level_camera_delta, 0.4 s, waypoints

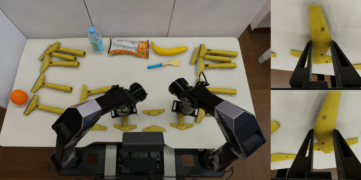R 193 826 204, 0 100 0, 97 0 -25, 29. L -67 828 199, 0 100 -1, 98 0 20, 29. Camera 857, -2 93 36, 100 2 0

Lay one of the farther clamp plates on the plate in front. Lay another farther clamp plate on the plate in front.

R501498490501402500489 L501497490501599500489
